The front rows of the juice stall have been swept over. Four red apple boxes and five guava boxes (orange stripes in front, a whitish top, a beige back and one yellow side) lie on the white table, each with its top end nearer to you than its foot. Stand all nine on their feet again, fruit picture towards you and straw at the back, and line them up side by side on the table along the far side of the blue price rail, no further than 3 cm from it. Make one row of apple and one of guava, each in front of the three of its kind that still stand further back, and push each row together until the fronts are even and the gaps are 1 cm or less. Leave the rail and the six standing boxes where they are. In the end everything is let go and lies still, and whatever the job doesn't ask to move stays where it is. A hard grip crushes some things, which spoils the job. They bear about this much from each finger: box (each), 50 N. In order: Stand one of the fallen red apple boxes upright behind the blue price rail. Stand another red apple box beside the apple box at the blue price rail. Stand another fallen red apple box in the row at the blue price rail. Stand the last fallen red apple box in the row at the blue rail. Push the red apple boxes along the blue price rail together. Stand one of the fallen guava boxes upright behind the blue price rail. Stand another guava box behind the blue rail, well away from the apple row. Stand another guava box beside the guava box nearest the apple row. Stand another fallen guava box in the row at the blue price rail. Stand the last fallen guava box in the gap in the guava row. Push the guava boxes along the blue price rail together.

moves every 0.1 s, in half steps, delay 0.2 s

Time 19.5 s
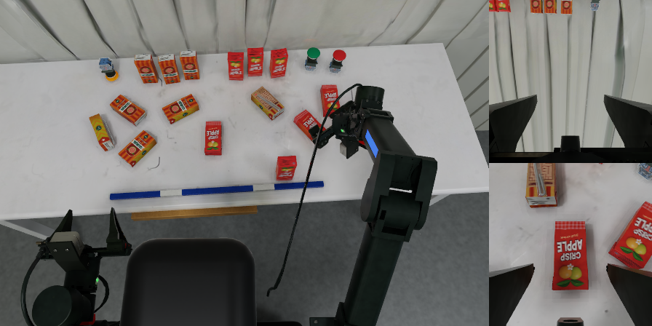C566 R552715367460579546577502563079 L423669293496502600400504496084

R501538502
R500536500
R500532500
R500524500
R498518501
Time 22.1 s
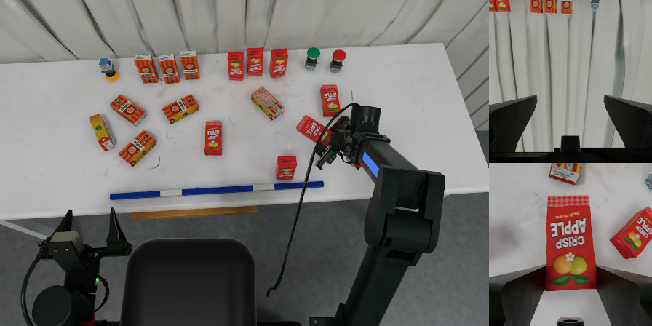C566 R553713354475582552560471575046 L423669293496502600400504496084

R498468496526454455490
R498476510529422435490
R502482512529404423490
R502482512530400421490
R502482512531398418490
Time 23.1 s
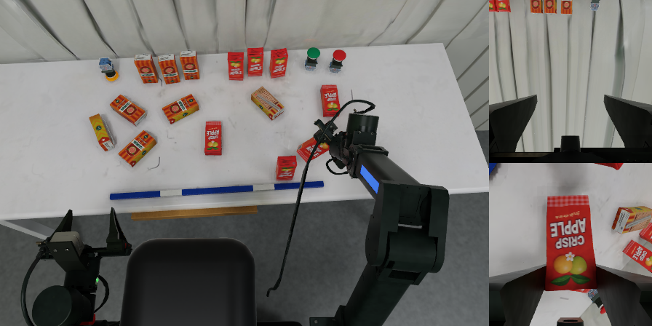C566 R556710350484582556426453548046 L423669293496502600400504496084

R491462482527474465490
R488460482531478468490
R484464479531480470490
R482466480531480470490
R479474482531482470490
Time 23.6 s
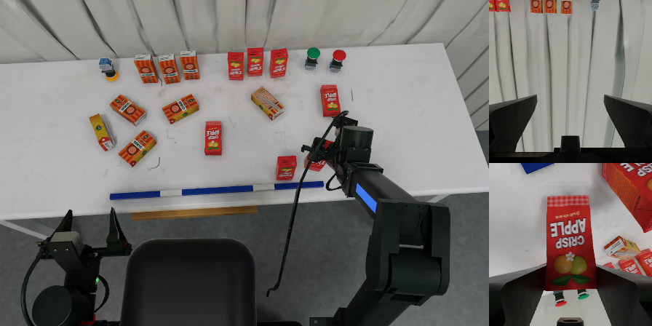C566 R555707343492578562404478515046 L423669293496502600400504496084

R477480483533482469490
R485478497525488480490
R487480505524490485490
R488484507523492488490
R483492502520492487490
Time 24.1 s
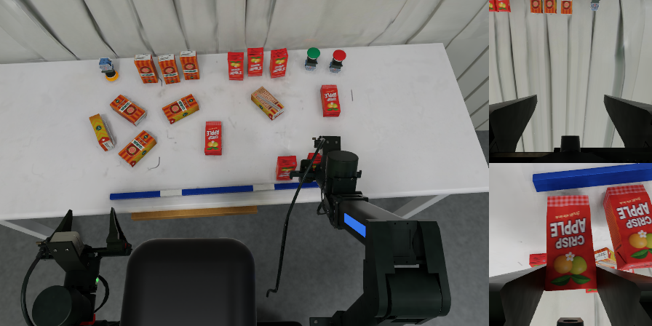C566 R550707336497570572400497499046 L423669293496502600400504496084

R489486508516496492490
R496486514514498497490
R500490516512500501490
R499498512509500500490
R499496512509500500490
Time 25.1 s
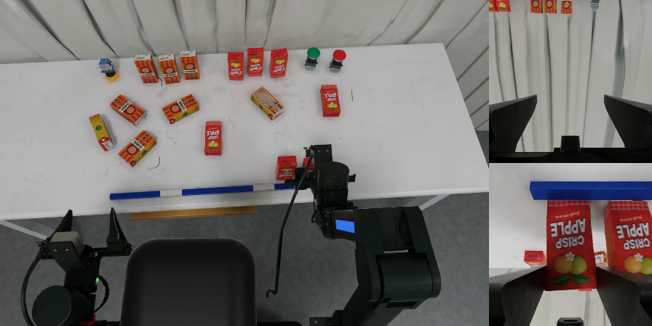C566 R548712335499565576400504495046 L423669293496502600400504496084

R499490507
R499490507
R499490507
R498490505
R500490504
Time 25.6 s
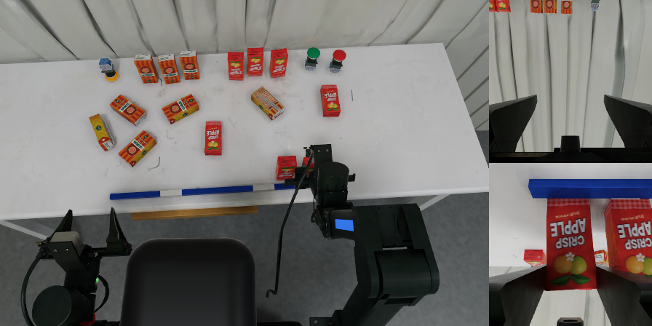C566 R548712336499564577400504495046 L423669293496502600400504496084

R500492504
R500492504
R500494504
R499496503
R501496502
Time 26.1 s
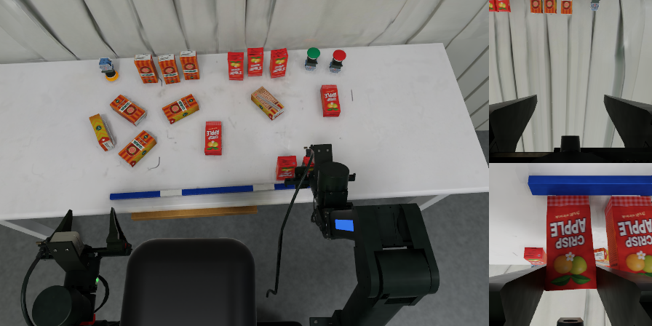C566 R548711336499562578400504495046 L423669293496502600400504496084

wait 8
R498500501504500503490
R498500501504500503514
R497502499501500502507
R498506496
R499510494
R499508494
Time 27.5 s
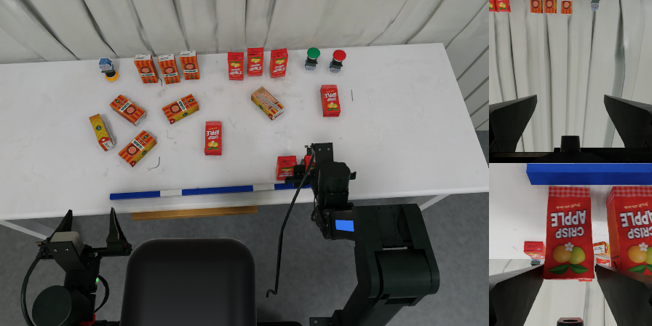C566 R548709337498559580400503495054 L423669293496502600400504496084

R500506496
R498506496
R499492494498500501507
R501478493498500501507
R500448491500500500505
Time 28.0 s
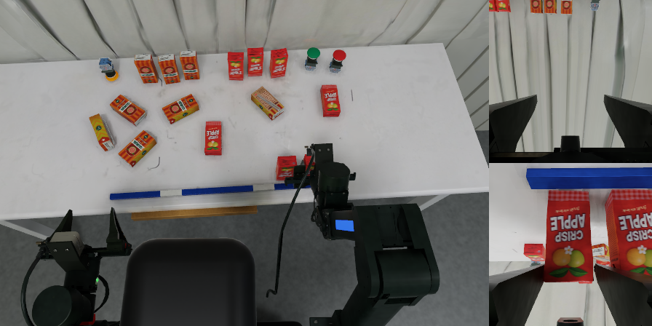C566 R548710336498561579400503496054 L423669293496502600400504496084

R501428488
R508444511
R518472534
R524496549
R525504555
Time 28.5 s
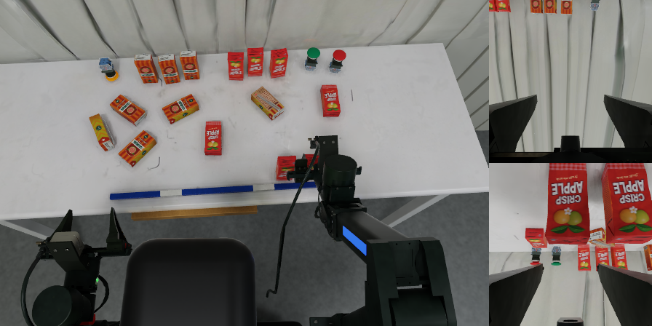C566 R548699337498560580400502496059 L423669293496502600400504496084

R521508557499498498513
R522508558499498498513
R524510558501500497514
R523514556501502497508
R523518556499502498505
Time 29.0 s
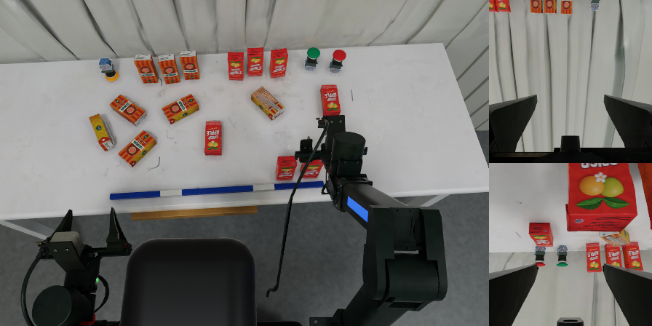C566 R554700350498561579400502496073 L423669293496502600400504496084

R524518558
R525520555499502498500
R525524552
R525528552498502496500
R525528550
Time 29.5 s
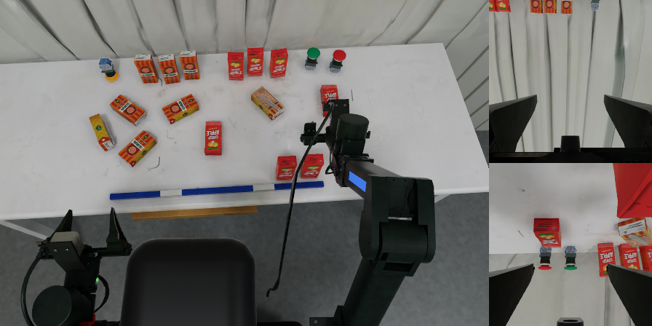C566 R559705364500562579400502498079 L423669293496502600400504496084

R525530550
R525530550
R523532547
R520528542
R514522531
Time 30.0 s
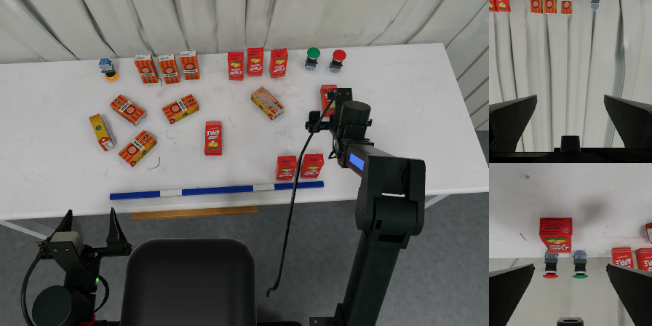C566 R565712376501562578400503499079 L423669293496502600400504496084

R511518526
R512516523
R510514519
R508512516
R508510514
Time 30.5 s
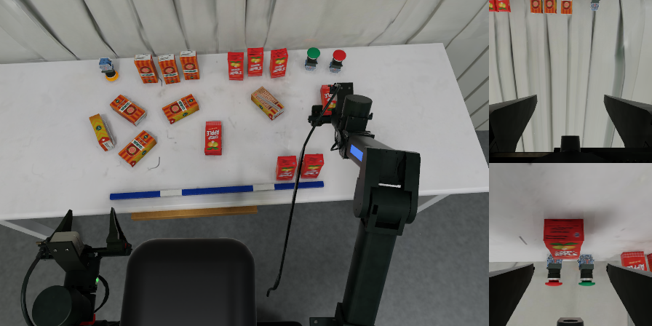C566 R568717383501562578400503499079 L423669293496502600400504496084

R508510514
R507512512
R508512511
R507508510
R506506506
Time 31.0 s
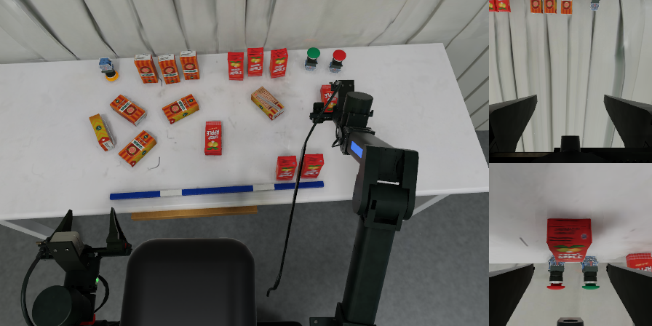C566 R569718387501562578400503499079 L423669293496502600400504496084

R504504503
R501504502
R501504502
R503504501
R501504502
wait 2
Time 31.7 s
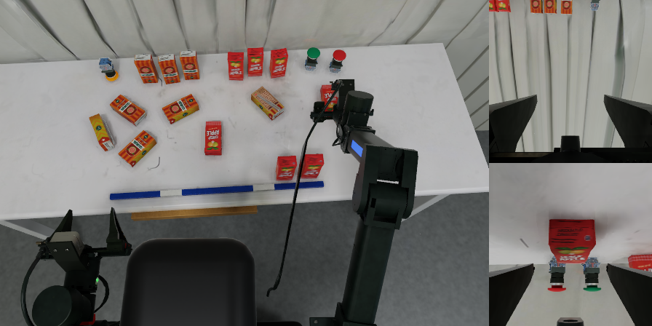C566 R570719388501563578400503499079 L423669293496502600400504496084

hold
hold
R500514509
R501526520
R500534518
R500530513500500500500
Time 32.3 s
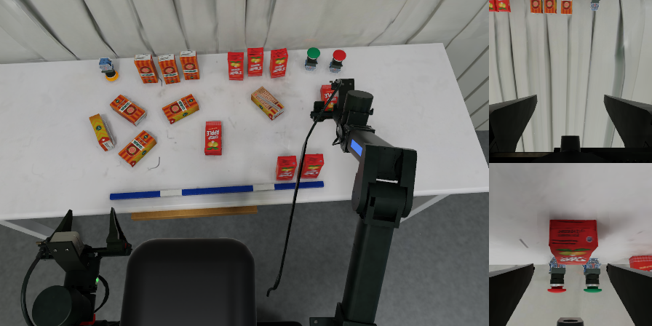C566 R570721389501562578400503499079 L423669293496502600400504496084

R498520510
R498514510
R499506507
R498502505
R497500504503500501460
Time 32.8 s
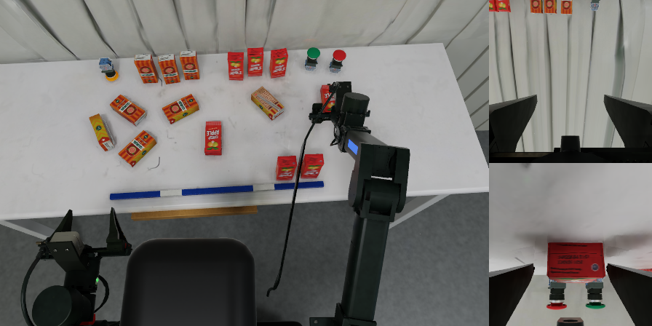C566 R570727391501563578400503499079 L423669293496502600400504496084

R497498504503500501460
R496498502503500501462
R500498500502502499481
R501498502502502499483
R501498502502502499483
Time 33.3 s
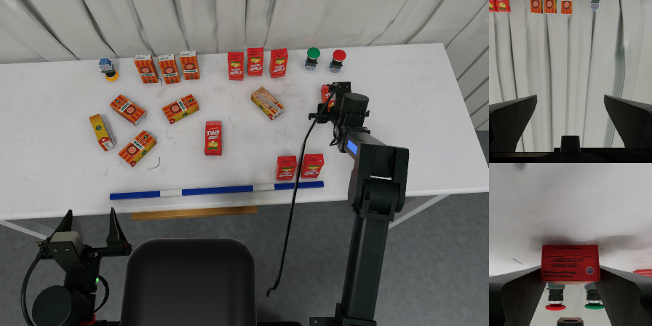C566 R570728392501563578400503498046 L423669293496502600400504496084

R500498500502500499483
R499484503
R501470502
R482450487500492491490
R463432477500482484490
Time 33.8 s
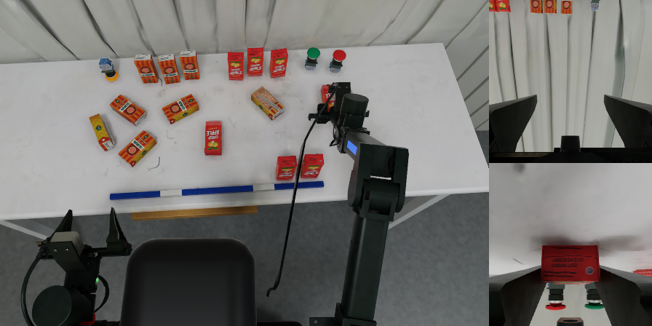C566 R570727391501562578400503499046 L423669293496502600400504496084

R447420474503474476490
R444420471502470474490
R448428466500470470490
R453434466500470470490
R453440466500470470490
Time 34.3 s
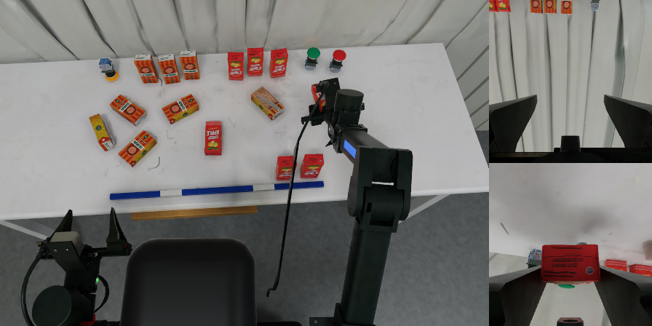C566 R561714385498564577403517483046 L423669293496502600400504496084

R453444466500470470490
R453448466500470470490
R452450465498470471490
R453456466498472471490
R454460465498472471490
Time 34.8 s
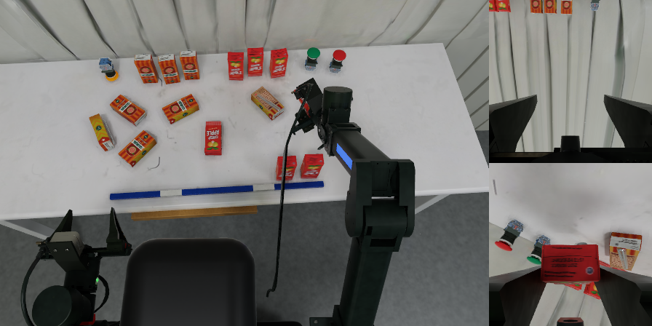C566 R549703377494567574416537460046 L423669293496502600400504496084

R456466464499472473490
R456468464499472473490
R459472465502474474490
R460474467500474475490
R476480481506450452490
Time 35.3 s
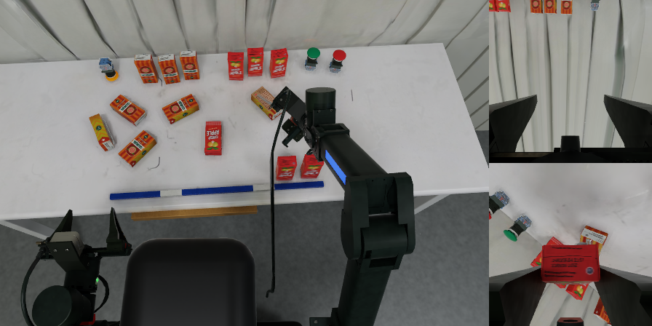C566 R537696369493570571437551442046 L423669293496502600400504496084

R493484495513428427490
R502488499517414412490
R501486502517408409490
R499482503519406408490
R499484503519406408490
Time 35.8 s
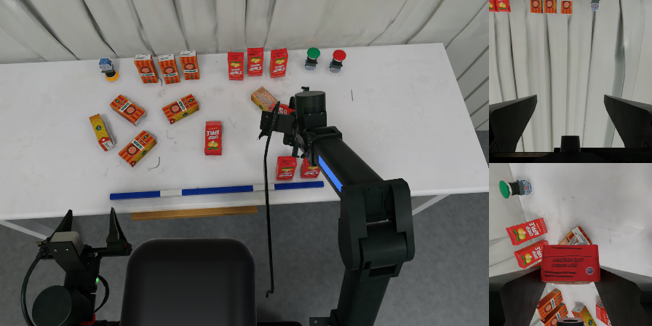C566 R532695366492571570499570429046 L423669293496502600400504496084

R484482491513430434490
R467478477505454459490
R454480465502466470490
R453486459500470470490
R459492456498472471490
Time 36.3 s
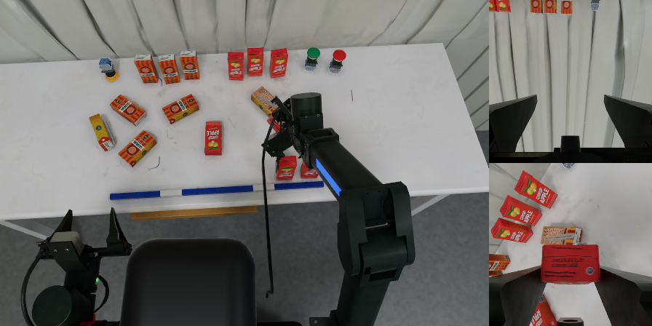C566 R526694363489571570569556454046 L423669293496502600400504496084

R461494457498472471490
R461498457498472471490
R463502456498472471490
R467508454498470471490
R470510457500470470490
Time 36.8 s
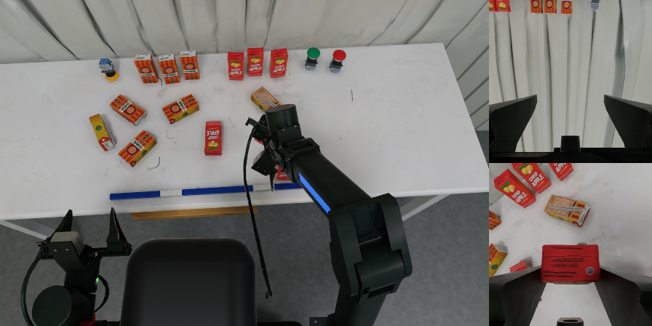C566 R515695353489574566588538472046 L423669293496502600400504496084

R475514457500472470490
R477516458500472470490
R487522459501472472490
R494524463502474474490
R499512478503482480490
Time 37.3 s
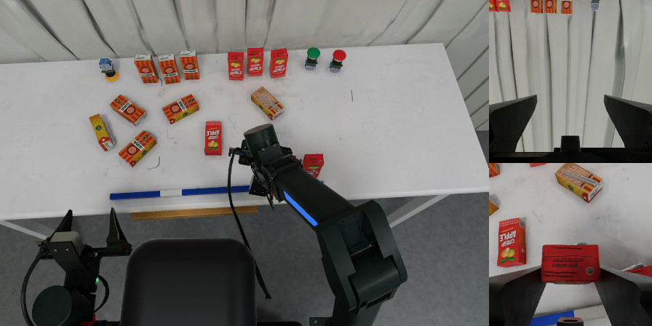C566 R508701341491578562598516494046 L423669293496502600400504496084

R505508484504486486490
R510508488503488489490
R510510485501488488490
R508502494502492492490
R505502497
